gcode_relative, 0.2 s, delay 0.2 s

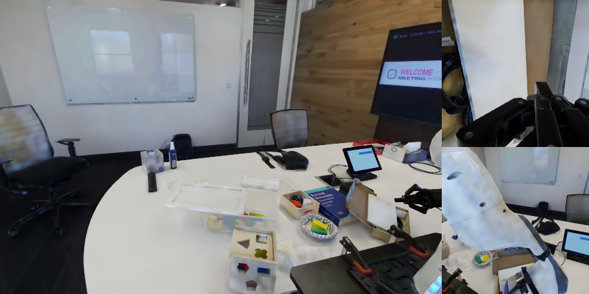R 380 -387 134, 72 51 -47, 39 27 88, 0. Camera -164 604 670, 90 -28 -35, -29 -96 2

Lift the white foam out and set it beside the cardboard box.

G91 G1 X-0.4 Y0.2 Z-10.7 A-4.2 B5.8 C-0.3 S40.4
